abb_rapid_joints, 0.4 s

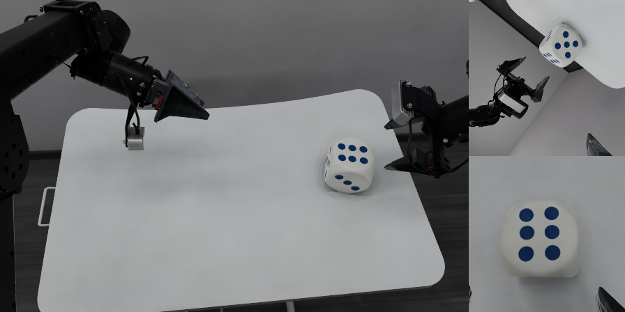R joints -14 110 69 -48 -40 -88, 354 -287 124, 16 62 -77, 96 -28 -2, 83. L joints -13 132 112 -71 63 -128, 401 49 210, -23 -87 -44, 80 9 -60, 82. Camera -33 32 714, 55 -5 -83, -10 -100 0
T_ROB_R: MoveAbsJ [-14.2,109.7,68.7,-47.6,-39.9,-88.3], vmax, fine, tool0;
T_ROB_R: g_MoveTo 83.2;
T_ROB_L: MoveAbsJ [-12.9,132.4,112.1,-71.1,63.2,-127.7], vmax, fine, tool0;
T_ROB_L: g_MoveTo 82.1;

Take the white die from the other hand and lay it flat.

T_ROB_R: MoveAbsJ [-14.1,109.3,68.6,-47.5,-39.3,-88.7], vmax, fine, tool0;
T_ROB_L: g_MoveTo 83.2;
